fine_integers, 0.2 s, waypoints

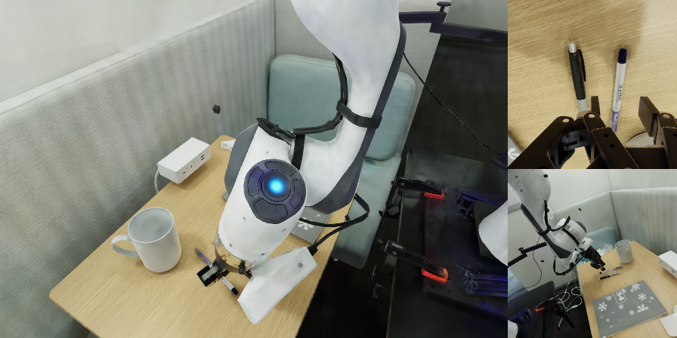R 483 212 53, 31 -15 -94, 42 91 -1, 43. Camera 308 478 604, 29 -68 -67, -92 -39 0
48284,21176,5280,5980,27361,-1148,4336

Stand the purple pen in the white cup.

48310,21533,4221,5968,27379,-1148,4400
